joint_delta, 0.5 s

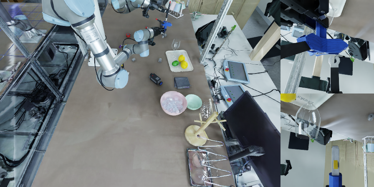R joints 31 -51 85 -14 75 -157, 579 23 313, 68 70 -23, -72 69 -4, 20. L joints -29 -145 -111 -64 -46 91, 582 75 440, 87 20 -44, -29 95 -15, 13. Camera 439 -1150 1009, -3 58 -82, 100 6 0

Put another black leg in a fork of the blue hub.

R500500500500500500480 L508508508490505492487
